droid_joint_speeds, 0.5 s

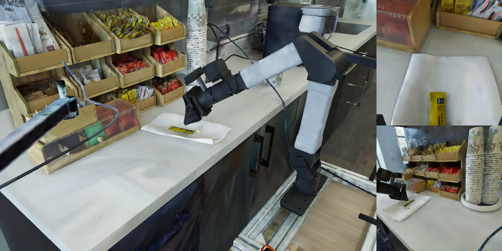R joints 0 88 52 1 -12 -9, 420 28 51, 80 21 -56, 26 -96 2, 42. Camera -181 747 533, 57 -67 -47, -76 -65 0

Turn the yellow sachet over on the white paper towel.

[0.00, 0.00, -0.01, 0.01, -0.01, 0.01, 0.43]
